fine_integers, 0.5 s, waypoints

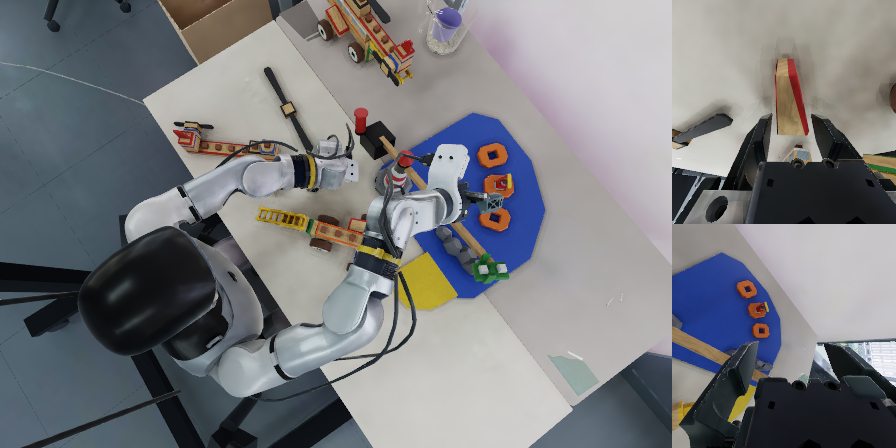R 470 -153 257, 78 -26 -58, 30 -65 70, 75. L 302 114 17, -19 16 -97, -64 -77 -1, 43. Camera 177 -135 900, 11 15 -98, 78 -63 0
46962,-15346,25721,22284,8092,9628,7485,30185,11377,1716,-28526,10230,3590,4309

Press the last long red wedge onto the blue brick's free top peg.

46954,-15371,25707,22288,8077,9635,7572,30350,11147,1736,-28568,10402,3590,4383
